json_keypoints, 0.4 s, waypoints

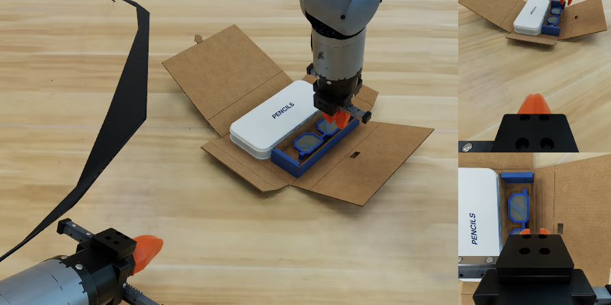R 444 -130 71, 21 -18 -96, -67 -74 0, 13. L 186 121 106, 73 -39 -56, -47 -88 0, 0. Camera -62 19 521, 69 4 -72, 4 -100 -1
{"right": {"points": [419.5, -108.3, 186.6, 455.2, -118.2, 71.2, 433.0, -142.6, 71.2]}, "left": {"points": [98.7, 167.3, 173.0, 181.5, 111.7, 105.5, 191.0, 129.3, 105.6]}}

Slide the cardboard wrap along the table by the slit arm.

{"right": {"points": [386.8, -208.5, 223.7, 423.1, -161.7, 117.5, 402.3, -191.6, 104.3]}}
